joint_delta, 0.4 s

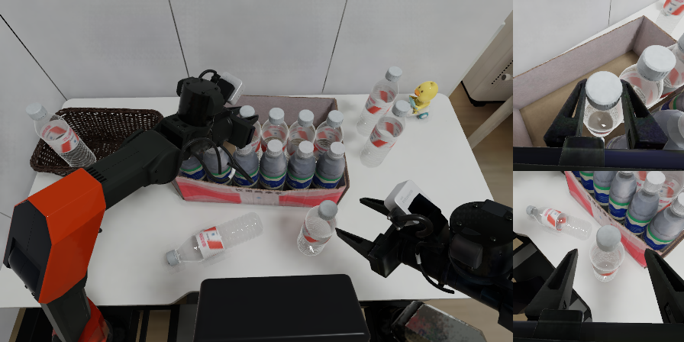R joints 41 59 -60 33 5 0, 153 -172 252, 62 60 -50, 70 -72 0, 65. L joints -38 115 -94 10 0 -1, 404 -4 213, 69 -55 -46, -63 -78 0, 32. Camera -16 -10 708, 49 -1 -87, -3 -100 0

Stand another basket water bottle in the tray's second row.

R500500500500500500501 L497496504502496498511
